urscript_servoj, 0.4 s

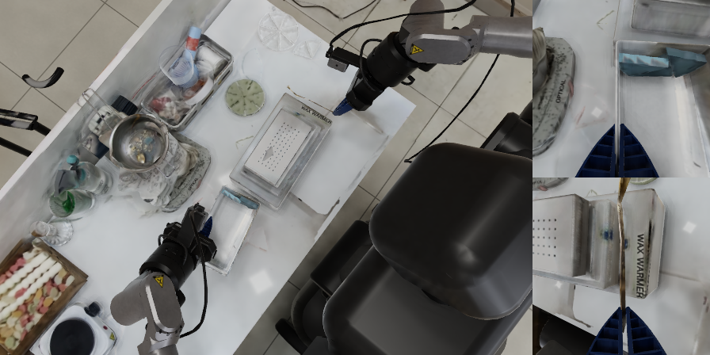R joints 2 -74 11 -118 90 -57 100, 286 -242 147, 19 50 -85, 21 -86 -46, 3. L joints -22 57 -30 -95 -88 -57 -29, 358 154 105, 12 -66 -74, -96 -25 7, 2. Camera 197 129 1200, 11 -13 -99, -76 -65 0
servoj([0.0278, -1.2887, 0.1907, -2.0672, 1.5779, -0.9915, 1.7397]) # right
rq_move(247) # right
servoj([-0.3904, 0.9984, -0.5271, -1.6667, -1.5304, -0.9927, -0.5110]) # left
rq_move(250) # left

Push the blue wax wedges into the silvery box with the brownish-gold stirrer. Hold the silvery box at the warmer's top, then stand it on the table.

servoj([0.1988, -1.3440, 0.2061, -2.0961, 1.9244, -0.8882, 1.8304]) # right
rq_move(255) # right
servoj([-0.3526, 0.9130, -0.5418, -1.5264, -1.5235, -0.9437, -0.3626]) # left
rq_move(255) # left
